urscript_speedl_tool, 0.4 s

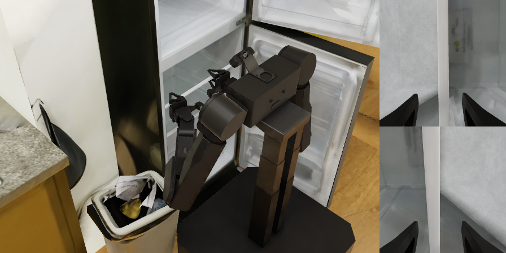R 92 1290 1707, -71 0 71, -1 -100 0, 45. L -76 1290 1542, -39 0 92, -1 100 0, 45. Camera 2010, 0 69 73, 100 0 0

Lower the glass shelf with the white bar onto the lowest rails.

speedl(in_tool([0.000, 0.000, 0.000, 0.00, 0.00, 0.00]), a=5) # right
rq_move(141) # right
speedl(in_tool([-0.002, -0.001, -0.001, 0.01, -0.01, 0.00]), a=5) # left
rq_move(142) # left
